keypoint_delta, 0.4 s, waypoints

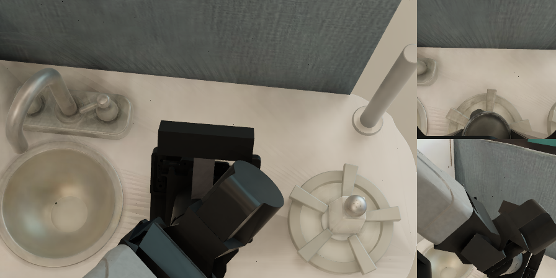R -6 772 181, 5 73 69, 100 1 -8, 61. Camera 823, 0 95 32, 100 0 0

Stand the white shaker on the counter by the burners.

R499501499487501502514501500
